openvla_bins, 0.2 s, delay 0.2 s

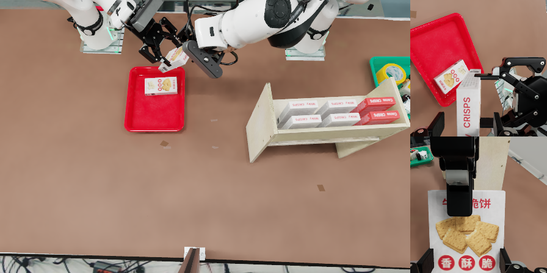R -98 -265 809, 68 53 50, -45 85 -28, 75. L -57 -264 767, -58 -3 81, -68 -53 -51, 63. Camera 1045, 1 -32 -95

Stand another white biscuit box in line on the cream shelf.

128 128 128 128 128 128 214 129 128 128 128 128 128 63
